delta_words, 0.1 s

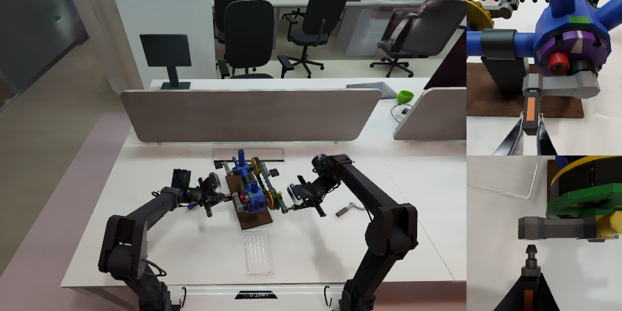R 242 760 430, -50 86 -13, -28 -2 96, 11. L -34 754 466, 84 49 24, 29 -2 -96, 11. Camera 890, 0 74 67, 100 0 0

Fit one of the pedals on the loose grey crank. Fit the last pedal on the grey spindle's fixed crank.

R left 2 tipaway 0 close 11 L close 11
